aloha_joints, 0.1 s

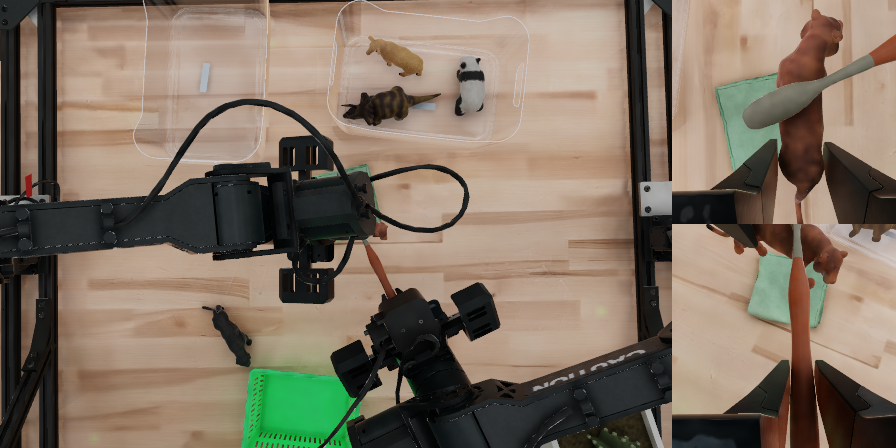R joints 25 119 101 -72 37 89, -68 -58 157, 55 26 -79, 41 -91 -1, 13. L joints 6 112 91 -50 2 5, 29 20 140, -1 -34 -94, -100 1 0, 24. Camera 0 2 870, 4 1 -100, -2 -100 -1
[0.101, 1.947, 1.583, -0.872, 0.038, 0.088, 0.29, 0.428, 2.078, 1.766, -1.264, 0.651, 1.561, 0.16]

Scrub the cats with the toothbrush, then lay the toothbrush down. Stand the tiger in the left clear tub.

[0.101, 1.947, 1.583, -0.872, 0.038, 0.088, 0.00, 0.453, 2.114, 1.826, -1.307, 0.653, 1.590, 0.00]
